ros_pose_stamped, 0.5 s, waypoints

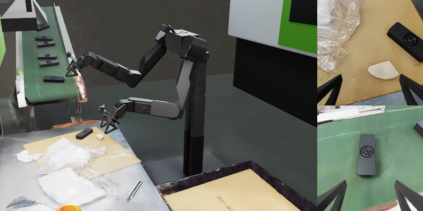R 772 -250 334, 76 -34 -55, -23 -94 26, 78. L 623 108 71, 67 4 -74, 7 -100 1, 95. Base. Camera 902 1880 860, -31 -89 -34, -95 33 0
right_pose: {position: {x: 0.7716, y: -0.2504, z: 0.3341}, orientation: {x: 0.880, y: -0.044, z: 0.441, w: 0.169}}
right_gripper: {position: 0.0778}
left_pose: {position: {x: 0.6232, y: 0.1082, z: 0.0713}, orientation: {x: -0.933, y: -0.033, z: -0.359, w: 0.008}}
left_gripper: {position: 0.0947}
base: {forward: 0.0000, left: 0.0000, turn_left: 0.000}

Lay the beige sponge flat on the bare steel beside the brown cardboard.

right_pose: {position: {x: 0.8036, y: -0.2517, z: 0.3194}, orientation: {x: 0.897, y: -0.044, z: 0.402, w: 0.180}}
right_gripper: {position: 0.0777}
left_pose: {position: {x: 0.6257, y: 0.0771, z: 0.0688}, orientation: {x: -0.933, y: -0.008, z: -0.359, w: 0.002}}
left_gripper: {position: 0.0994}
